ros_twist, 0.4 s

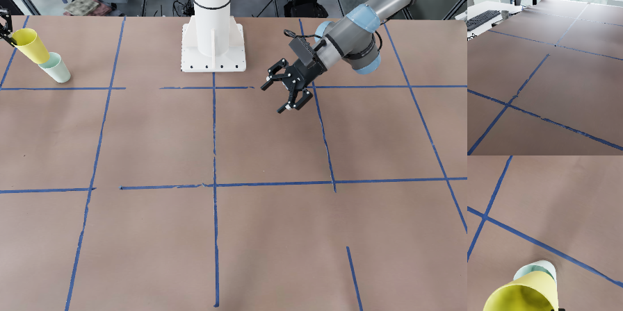R 172 -624 196, -6 12 -99, 41 -90 -14, 3. L 404 163 189, 32 -70 -64, -91 -41 0, 87. Camera 848 4 805, -40 6 -91, 5 100 5

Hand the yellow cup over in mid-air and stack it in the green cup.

right_twist: {linear: {x: 0.002, y: 0.004, z: 0.000}, angular: {x: 0.00, y: 0.00, z: 0.00}}
right_gripper: {position: 0.000}
left_twist: {linear: {x: 0.000, y: 0.000, z: 0.000}, angular: {x: 0.00, y: 0.00, z: 0.00}}
left_gripper: {position: 0.088}
